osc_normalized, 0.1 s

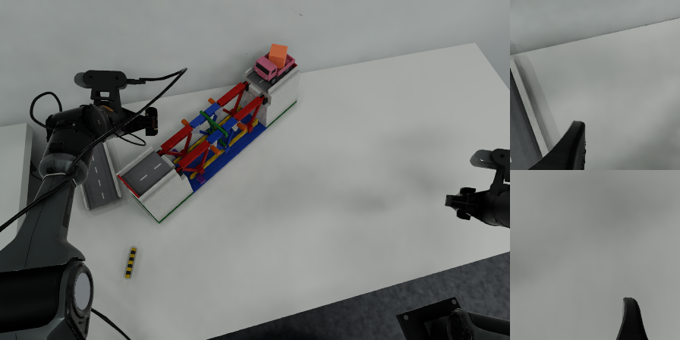R 206 -395 126, 37 -17 -91, -42 -91 0, 44. L 562 205 132, 60 -16 -79, -28 -96 -2, 100. Camera 98 54 740, 41 -11 -90, -26 -97 0

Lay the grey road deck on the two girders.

[0.000, 0.000, 0.000, 0.000, 0.000, 0.000, 0.11, 0.002, 0.057, -0.026, -0.001, -0.001, 0.059, -1.00]
